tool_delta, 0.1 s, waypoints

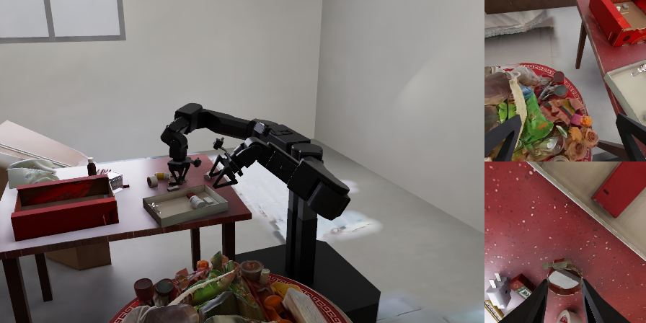R -279 729 1770, -1 100 0, -37 -1 -93, 36. L -93 547 1321, -78 61 -15, -19 0 98, 99. Base. Camera 803, 0 34 94, 100 0 0

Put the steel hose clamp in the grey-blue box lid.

R502500500500501501464 L500500500500501501500 B500500500
